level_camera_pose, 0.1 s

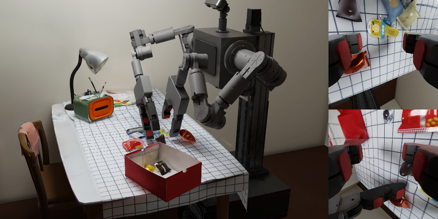R -59 768 1772, 23 74 -63, -25 67 70, 106. L 28 784 1909, -16 88 44, -27 -47 84, 106. Camera 851, 0 34 94, 100 0 0
R485692693523574437475567570106 L507696727484588544473453584106

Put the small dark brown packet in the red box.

R485693693523574437475567570106 L508697727484588544474453584106
